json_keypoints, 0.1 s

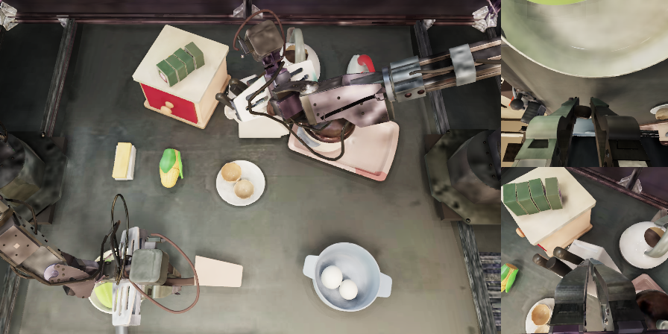R 135 -12 152, 64 37 -68, 52 -85 2, 0. L -206 129 41, -2 -69 -72, 100 0 -3, 13. Camera -305 7 779, 40 -2 -92, -1 -100 1
{"right": {"points": [58.3, -56.3, 232.9, 129.7, -3.4, 151.6, 140.1, -20.5, 152.1]}, "left": {"points": [-203.6, 212.8, 127.7, -190.0, 129.5, 40.9, -222.6, 129.5, 41.9]}}

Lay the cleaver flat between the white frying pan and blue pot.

{"right": {"points": [57.3, -55.7, 250.8, 129.0, -1.1, 170.8, 139.4, -18.2, 171.0]}, "left": {"points": [-202.4, 213.6, 115.4, -194.7, 130.8, 28.3, -214.7, 131.0, 28.7]}}
